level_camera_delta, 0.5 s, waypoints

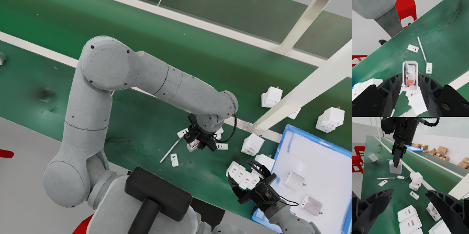R 225 844 69, -48 43 76, 81 -11 58, 77. L 76 861 172, -15 97 -18, -54 7 84, 28. Camera 1014, 0 95 30, 100 0 0

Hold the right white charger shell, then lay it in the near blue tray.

R369532567529503535501 L500500500500500500472
